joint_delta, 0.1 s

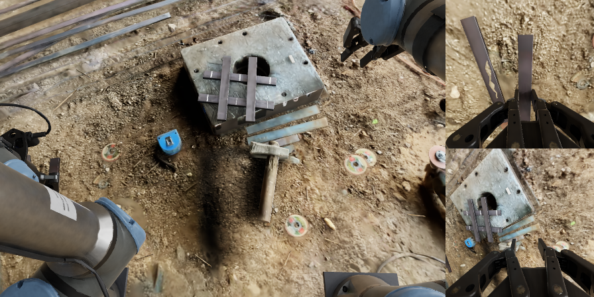R joints -81 -97 -108 -61 105 15, 527 -284 187, 3 26 -97, -11 -96 -26, 44. L joints -34 -99 -150 -25 92 45, 262 470 -41, -7 -4 -100, 18 -98 3, 25. Camera 74 0 748, 38 2 -93, 2 -100 -1

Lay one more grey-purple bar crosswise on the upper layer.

R500500500500500500501 L489615526364501562475
